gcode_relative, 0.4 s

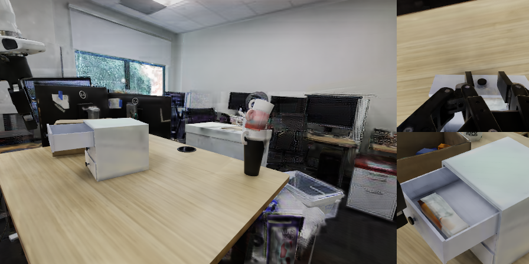R 294 57 171, 16 -8 -98, 26 96 -3, 35. Camera 145 -593 277, 80 57 -21, 59 -81 5

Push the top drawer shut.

G91 G1 X51.1 Y-14.3 Z-10.0 A-0.5 B-3.5 C0.1 S34.7
